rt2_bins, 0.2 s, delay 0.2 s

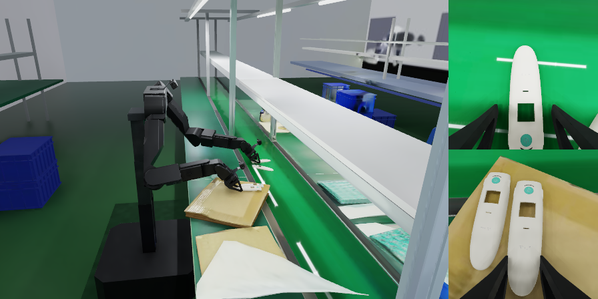R 416 -378 64, 66 -3 -75, -4 -100 1, 35. L 627 121 10, 65 6 -75, 9 -100 0, 63. Camera 139 -1820 810, 13 93 -34, 99 -13 0

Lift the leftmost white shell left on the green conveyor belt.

0 128 128 128 128 129 128 138 128 128 127 128 128 128 109
